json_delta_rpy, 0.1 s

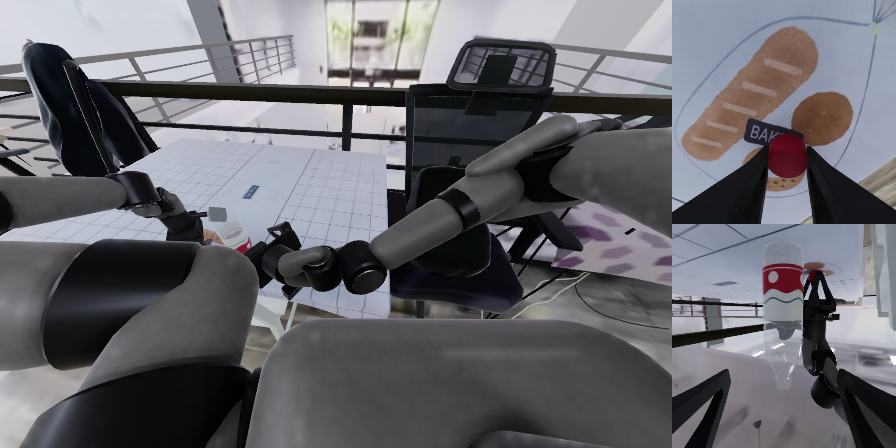R 313 239 146, 60 74 -30, -78 63 0, 89. L 406 468 18, 0 -1 -100, -89 -46 1, 29. Base. Camera 67 60 471, 69 0 -73, 0 -100 0

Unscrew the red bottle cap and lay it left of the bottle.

{"right": {"position": {"x": 0.1, "y": 0.1, "z": 0.5}, "grip": 1.00}, "left": {"position": {"x": -0.1, "y": 0.8, "z": -0.3}, "grip": 0.51}}
